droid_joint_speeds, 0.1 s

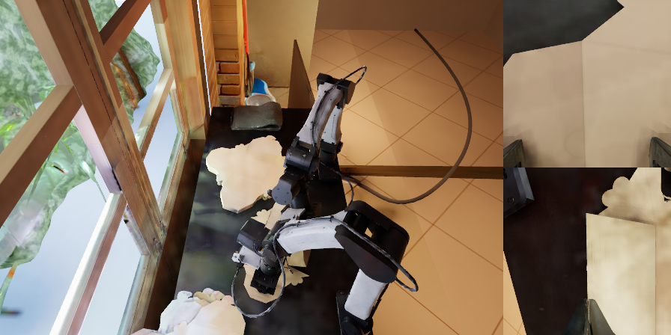R joints 63 103 72 -38 -26 1, 118 80 106, -24 49 -84, 86 -29 -42, 1. L joints -30 92 45 -36 -1 -12, 232 178 15, 10 -4 -99, -32 -95 1, 76. Camera 256 606 936, 3 -69 -72, -100 -4 0

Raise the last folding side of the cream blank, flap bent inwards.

[-0.15, 0.06, -0.01, 0.01, -0.27, -0.06, 1.00, 0.01, -0.01, 0.01, -0.02, 0.01, 0.00, 0.23]
